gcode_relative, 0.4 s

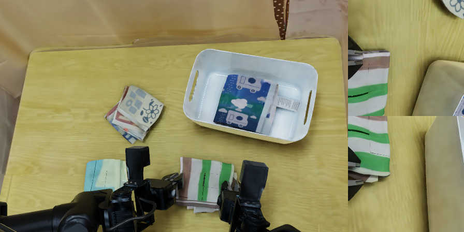R 253 -99 43, 39 33 -86, 23 -94 -25, 19. L 219 38 43, 51 -19 -84, 23 -91 35, 10. Camera 218 -135 860, 18 29 -94, 38 -90 -20

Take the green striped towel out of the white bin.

T1 G91 G1 X0.3 Y-1.8 Z10.0 A0.3 B0.1 C0.2 S27.7
T2 G91 G1 X-0.3 Y1.8 Z12.7 A-0.1 B-0.1 C0.1 S27.7
